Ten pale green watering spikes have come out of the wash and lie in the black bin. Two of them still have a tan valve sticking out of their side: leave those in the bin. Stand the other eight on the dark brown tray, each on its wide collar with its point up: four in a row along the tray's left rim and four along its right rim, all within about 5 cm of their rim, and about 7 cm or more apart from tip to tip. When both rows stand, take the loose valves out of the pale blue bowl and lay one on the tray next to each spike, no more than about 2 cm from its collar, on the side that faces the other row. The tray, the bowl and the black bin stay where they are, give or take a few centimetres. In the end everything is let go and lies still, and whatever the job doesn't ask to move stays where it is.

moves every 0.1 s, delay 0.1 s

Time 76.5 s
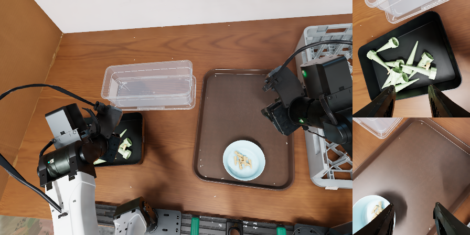C566 R533648313466584543581503559040 L422648299485592537587530462034

R488487518499492493500 L450489501468522499500
R494489511501495496500 L440494499474522494500
R495490509503497497500 L431499500479522491500
R497492506503498498500 L447513499487518493500
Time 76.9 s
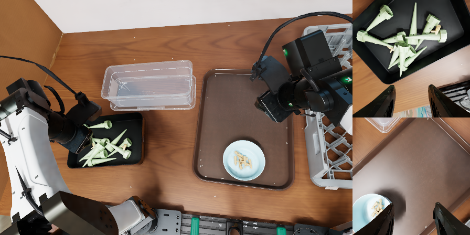C566 R531647316468587538578501563040 L402647299497600503582504443034

R497493505503498499500 L468525501494515495500
R497493505503498499500 L488518501498511498500
R497493506503498499500 L495510499500507499500
R497494505 L499507497499504498500
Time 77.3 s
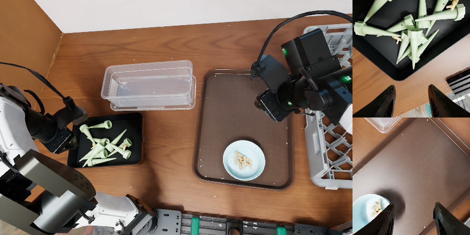C566 R530646317469587538577500564040 L395652300501600498575498434034

R499497503 L499506498
L500505498
L500505498
L500504499
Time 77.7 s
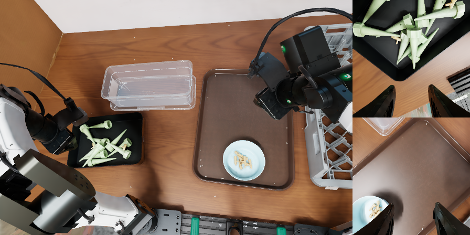C566 R530645317469587539577498564040 L395652299501600498574498432034

L500504500
L501502500
hold
hold
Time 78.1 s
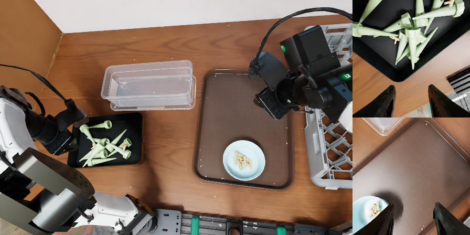C566 R530645317469587539577498564040 L394653299502600497573496432034

hold
L501511500
L502522500
L503539497
L504549496500501500500
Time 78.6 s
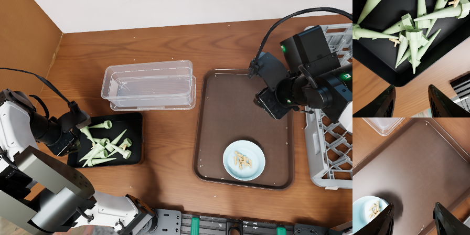C566 R530645317469587539577498564040 L394661299501600498573498432034

L506548495
L506543495
L504537498
L503534498
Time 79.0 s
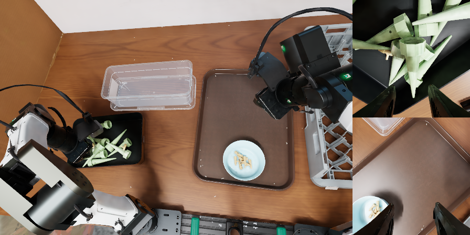C566 R530645317469587539577498564040 L395677298501600499573498432034

L503525498
L503517499
L501508500
L501503501
